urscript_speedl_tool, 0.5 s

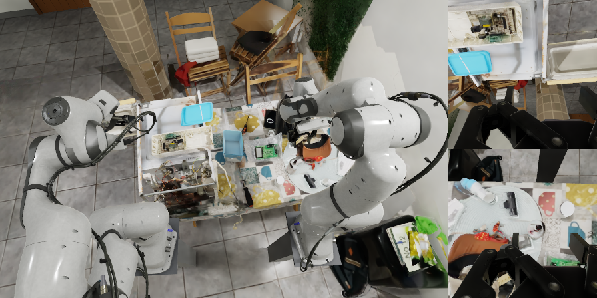R 371 1041 578, 16 91 -38, -97 8 -22, 72. L -400 737 507, 0 87 49, -100 3 -6, 88. Camera 1330, -2 88 47, 100 2 0

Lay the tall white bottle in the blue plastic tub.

speedl(in_tool([-0.073, 0.018, 0.122, -0.07, 0.46, -0.06]), a=5) # right
rq_move(50) # right
speedl(in_tool([0.000, 0.000, 0.000, 0.00, 0.00, 0.00]), a=5) # left
rq_move(0) # left
